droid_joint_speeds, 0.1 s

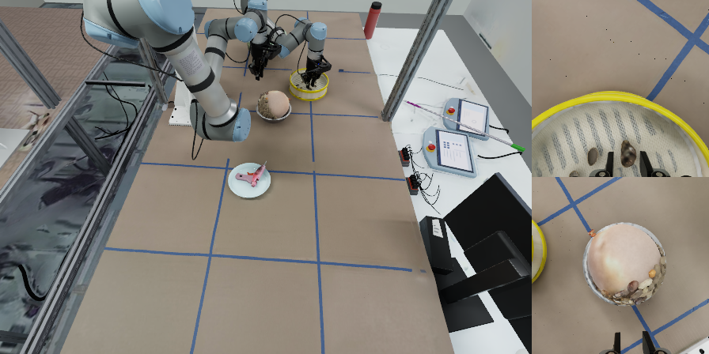R joints 22 -37 107 -119 105 105, 322 8 211, 0 0 -100, -51 -86 0, 27. L joints -43 -137 -71 -100 -119 -2, 591 170 54, 0 0 -100, -82 -57 0, 31. Camera 422 -1139 995, -3 58 -82, 100 6 0

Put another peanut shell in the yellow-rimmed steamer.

[0.00, 0.00, 0.00, 0.00, 0.00, 0.00, 0.68, 0.01, 0.00, 0.03, -0.04, 0.01, -0.01, 0.64]
